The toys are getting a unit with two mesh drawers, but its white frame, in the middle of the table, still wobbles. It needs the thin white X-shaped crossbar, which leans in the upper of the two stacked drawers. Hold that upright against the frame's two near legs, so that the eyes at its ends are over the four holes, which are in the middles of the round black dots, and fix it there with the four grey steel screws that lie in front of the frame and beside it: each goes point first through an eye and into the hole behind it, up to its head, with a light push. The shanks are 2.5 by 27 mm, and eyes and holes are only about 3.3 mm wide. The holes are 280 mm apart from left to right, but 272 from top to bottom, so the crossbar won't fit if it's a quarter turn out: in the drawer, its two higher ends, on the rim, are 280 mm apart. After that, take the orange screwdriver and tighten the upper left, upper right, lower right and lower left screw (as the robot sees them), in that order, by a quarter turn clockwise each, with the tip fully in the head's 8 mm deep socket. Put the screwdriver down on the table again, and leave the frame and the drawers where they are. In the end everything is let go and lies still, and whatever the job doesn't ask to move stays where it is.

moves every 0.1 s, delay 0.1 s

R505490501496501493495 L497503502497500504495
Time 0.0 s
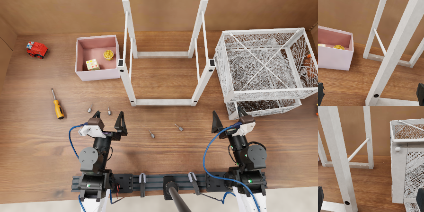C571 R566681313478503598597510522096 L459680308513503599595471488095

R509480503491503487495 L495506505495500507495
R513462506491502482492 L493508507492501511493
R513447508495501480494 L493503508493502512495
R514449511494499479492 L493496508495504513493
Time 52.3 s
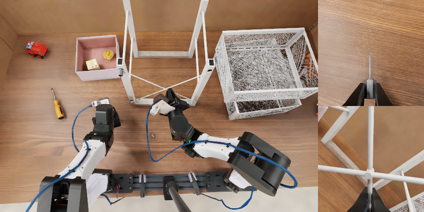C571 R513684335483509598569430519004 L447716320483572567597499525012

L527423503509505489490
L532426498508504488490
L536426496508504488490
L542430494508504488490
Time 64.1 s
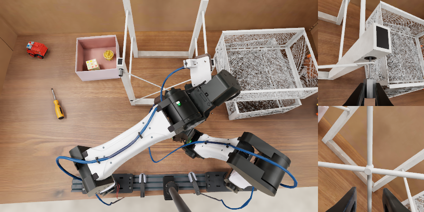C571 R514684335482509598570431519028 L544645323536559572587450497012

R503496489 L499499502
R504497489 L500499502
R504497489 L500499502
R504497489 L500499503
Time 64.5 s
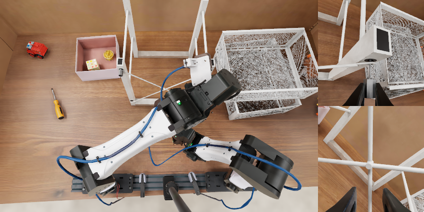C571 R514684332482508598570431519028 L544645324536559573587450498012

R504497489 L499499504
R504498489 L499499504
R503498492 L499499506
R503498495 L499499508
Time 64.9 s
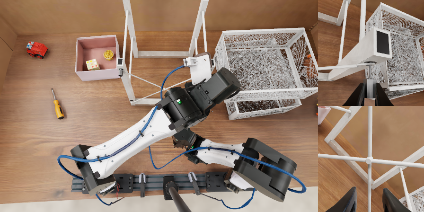C571 R514683329482508598570431519028 L544645325536559573587450498012

R503498497 L499499507
R502498497 L499499505
R502498497 L499499504
R502499497 L499499505
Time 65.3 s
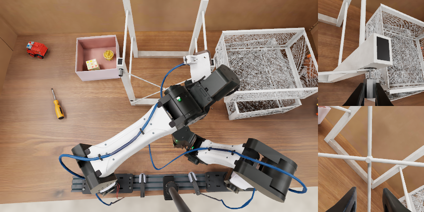C571 R514683329482508598570431518028 L544645326536559573587450498012

R502499497 L499499504
R501500498 L499499503
L499499502
L499499502
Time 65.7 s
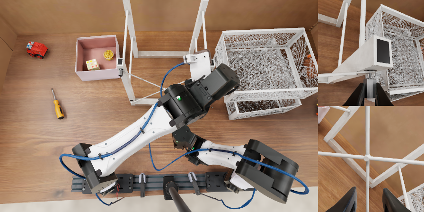C571 R515683328483508598570431518028 L544645327536559573587450498012

L499499502
L500500502
L500500502
hold
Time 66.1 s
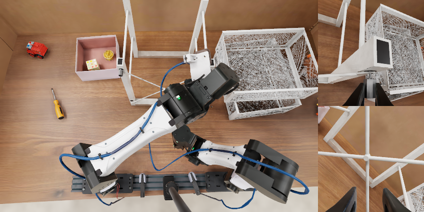C571 R515683328483508598570431518028 L544645327536559572587450497012

hold
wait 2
L500500501501500499522
L500500500501500499522
L499501499500500500517
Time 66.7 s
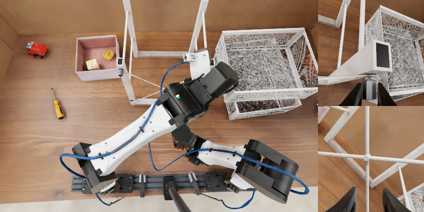C571 R515683328483508598570431518028 L543644328536558573586449497024

L501504494
L502503494
L501503494
R498502492499499501500 L500503489
R497503484498498503500 L500503483
R495505482496497505500 L500499475
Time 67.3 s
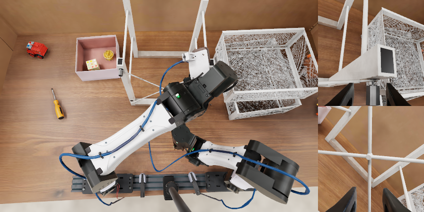C571 R514684326482509598570431519028 L543646328535559573587451498033

R495506485495497507500 L499492471
R495507490496498508500 L485489469501498498500
R494508491496498508500 L473491469501496499500
R495508493496498506500 L469492473501495500500
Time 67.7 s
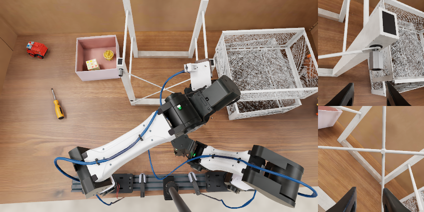C571 R512686321477512597572436526028 L542648320534561572589454497033

R495508494496498505500 L465494484501495501505
R495508494496498505500 L461498493501494502505
R493508494496498506500 L456502497500494503500
R495506496497498504500 L468499499500495502500
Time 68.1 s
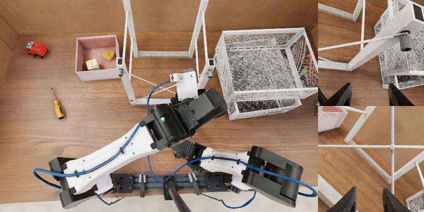C571 R511688319475515596575440529028 L531648314529562573590457500038

R495507496496498504500 L467499501500495502500
R494508495496497503500 L464502501500496503500
R492508493495497505500 L455506501499496505500
R494506495497497504500 L468501500500497503500
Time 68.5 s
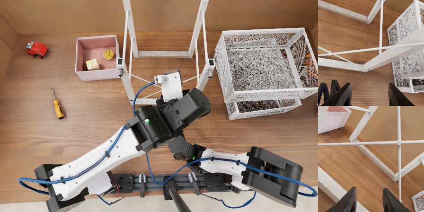C571 R510690317473518595576444532028 L519650314523564574592461505038

R494505496497497505500 L470503500500498503506
R493506495496497505500 L467508501499498505506
R492507494495496505500 L458511502498497506500
R493506495496497504500 L472505500498499503500
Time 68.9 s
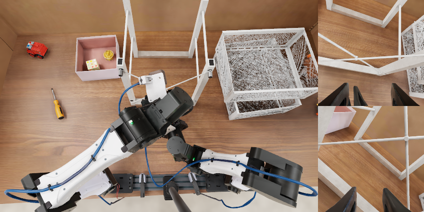C571 R509692316471520594577448535028 L507652315515565574594466510043

R493505495496497504500 L473507500498500503500
R493506494496497504500 L471512501497500504500
R492507494496497505500 L463515502496499505500
R493505496497498504500 L476508500497500502500
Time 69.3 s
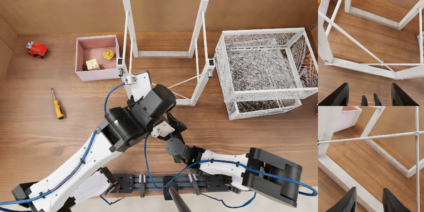C571 R508694314469523592578451539028 L497655316509567574595471514043

R494507495496498504500 L477509500497501502500
R494510494495497503500 L473513501496500503500
R493511493494497504500 L466516503496499504500
R494509495496497503500 L479509502
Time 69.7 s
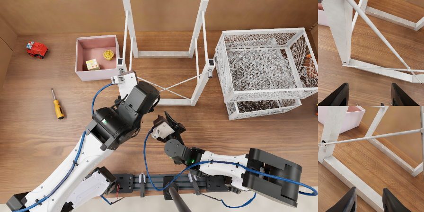C571 R506696313466525591580456542028 L485660317502570571595478520043

R494509495496497503500 L480509502498502501500
R494510494495497503500 L475511504498502500500
R493512493494497503500 L467515504497500501500
R494510495495498502500 L481510502498502501500
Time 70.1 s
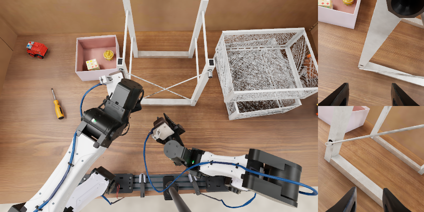C571 R505697311464527589580460545028 L474665319496572569595482525043

R494510495495498503500 L482510502498503501500
R494510495495498503500 L477511504498503500500
R493512493494498503500 L467514504497501501500
R494511495495498502500 L481509502498503500500
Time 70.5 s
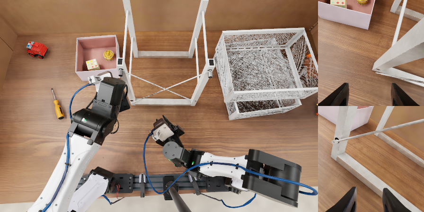C571 R504699309462530588581465547028 L463670320492575566595485528043

R494511495495498502500 L483509503499504500500
R494512494494498502500 L478510505500503499500
R494514493494498502500 L469514506499502500500
R494511495495498502500 L482509504499504500500
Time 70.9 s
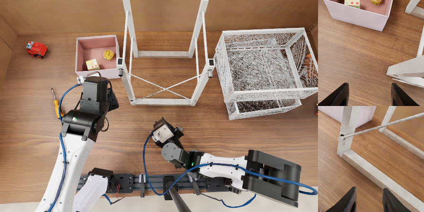C571 R503701307460532586581469549028 L453674322488576564594488531043

R494512495495498501500 L483510505499505500500
R495514494494498501500 L479512508500504499500
R494515493493498502500 L470517509499502500500
R495513494495498501500 L483513506498503499500
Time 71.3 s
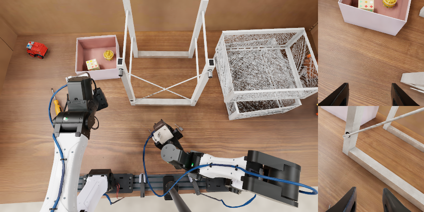C571 R503703306458535584582474551028 L442677323485576564594490533043

R495513494495498501500 L483514507498504499500
R495515493494499501500 L478514510500503499500
R496517492493499501500 L470518511499502500500
R496514494494499500500 L483514507498503499500
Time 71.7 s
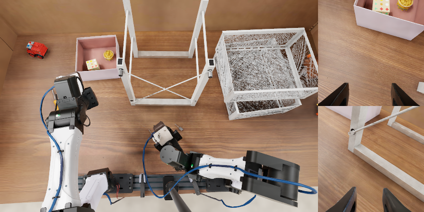C571 R502705304457537582582478553028 L434681325483576562593492535043

R496512495494499501500 L483514508499503499500
R495513494494499502500 L478514511500503499500
R494513493494499502500 L469519512499501500500
R495512494495499501500 L482515508499503499500
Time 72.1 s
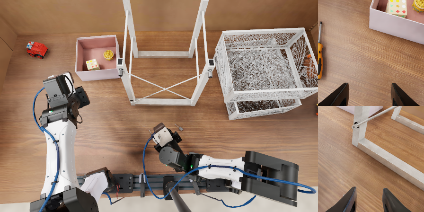C571 R501708302456541580582483554028 L422687328480577560592495538043

R496512494495499501500 L483515509500503499500
R496513494494499501500 L478515511501502499500
R496516493493499501500 L471522512
R497514494494499500500 L482516508
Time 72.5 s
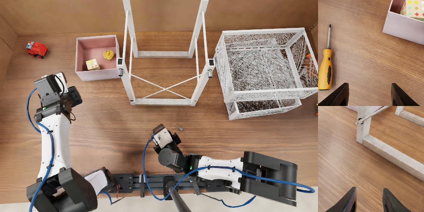C571 R501709300455543578583488555028 L413692330477578558592497540043

R497514494494499500500 L482515508500502498500
R497514493494499501500 L477514510
R496515492493499501500 L469520510501501499500
R497514493495499500500 L480511509
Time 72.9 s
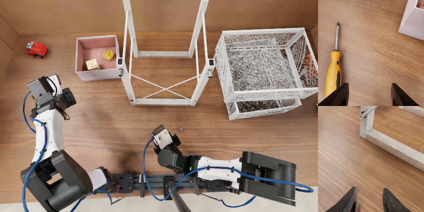C571 R500712298454546576583492555028 L404700331477580556591498541043

R498514494494499500500 L480509509502502500500
R498515493494500500500 L475509511504502501500
R498516493493500500500 L469514509503501500500
R498514494494500500500 L477510508503501500500
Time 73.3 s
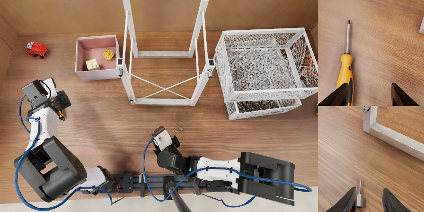C571 R500714297453549574583496556028 L396707330475581554590499543043

R498514496495500500500 L482506510504502500500
R497514497496499500500 L485503511505503501500
R497514497497499499500 L486505509504502500500
R498512498 L488505508504502500500
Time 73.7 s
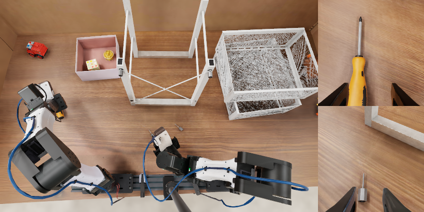C571 R500717295453551572583499555028 L390713330474581553590500544043

R499512498 L490503508504502499500
R499511498498499499500 L492503508503502499500
R499511498498499498500 L493503508503502499500
R499511498 L493501509504502499500
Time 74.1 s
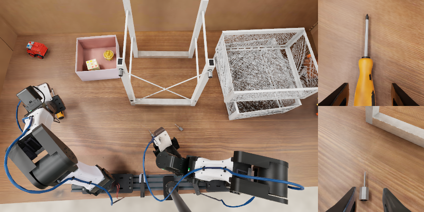C571 R499718295453551571583500555028 L387716329474581552590500544043

R498510498498499499500 L492500508504502499500
R498510498 L493500508504501499500
R499509499 L494498509504502500500
R499508499 L496496510504502500500
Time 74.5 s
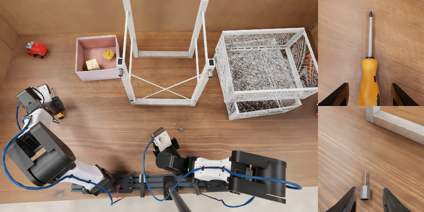C571 R499719295452552571583501555028 L386718329474581552590501544043

R500508499 L497495509504502499500
R499507499 L497495509504501499500
R500508499 L497495509504501499500
R500506500 L497495509504501499500
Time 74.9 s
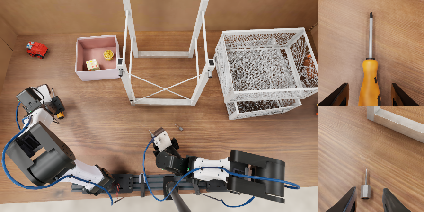C571 R499720295452552571583501555028 L386718329474581552590501544043

R499503500 L497495508504501499500
L497494507503501500500
L499496504
L500498502
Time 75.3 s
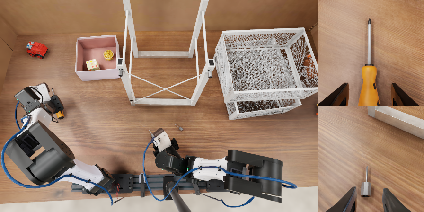C571 R499721294452553570583501556028 L385717331475580555590499543043

hold
hold
R498502501
R497504502
R497505502500501499500
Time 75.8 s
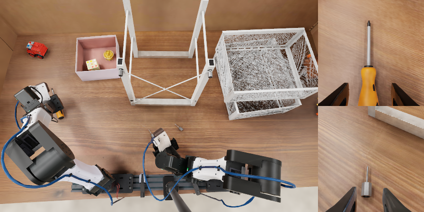C571 R499722294452553570583501556028 L385717331475579555590499543043

R496505502
R493504503
R492502504
R490500505
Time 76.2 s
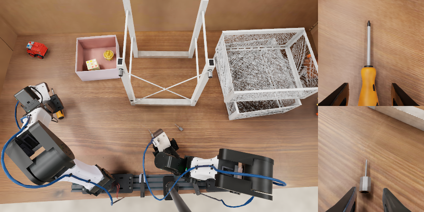C571 R499725294454555569583499556028 L385717331475579555590499543043

R489499505
R489498504
R490499505
R491499505
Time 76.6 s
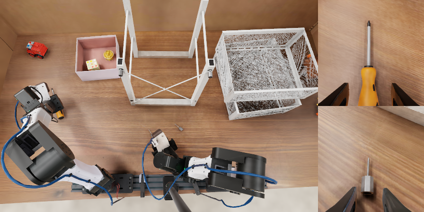C571 R498727295454555569583499556028 L385717331475579555590499543043

R491500505
R492499506
R494499505
R495498504
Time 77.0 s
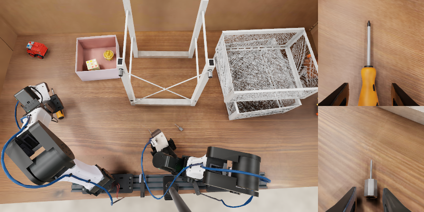C571 R497728295453554570583500556028 L385717331475579555590499543043

R496498504
R496498504
R496498503
R496498502
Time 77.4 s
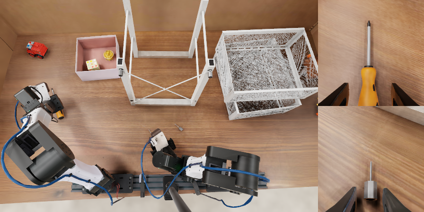C571 R496728296453554570583501556028 L385717331475579555590499543043

R497498502
R498499501
hold
hold
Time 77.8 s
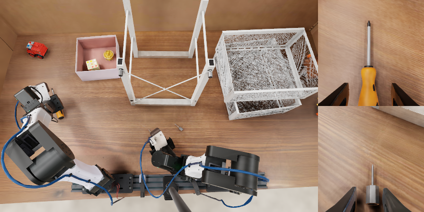C571 R496728296453554570583501556028 L385717331475579555590499543043

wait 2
R500499500500501500472
R500500500500501500472
R500499500500501501489
R500499500500501501488
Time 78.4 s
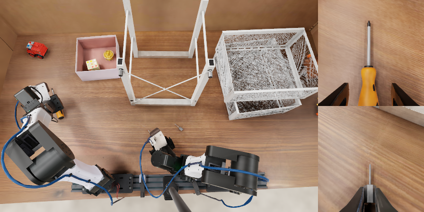C571 R496728296453554570583500556013 L385717331475579555590499543043

R501499500500501500488
R492487505498506500490
R485475511497510500490
R475472516496516503490
R467470520498521507490
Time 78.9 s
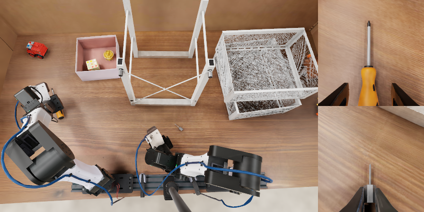C571 R494727298462560570586495551013 L385717331475579555590499543043

R464472523500525509490
R470483523501527507490
R474486521503527506490
R474483521505527508490
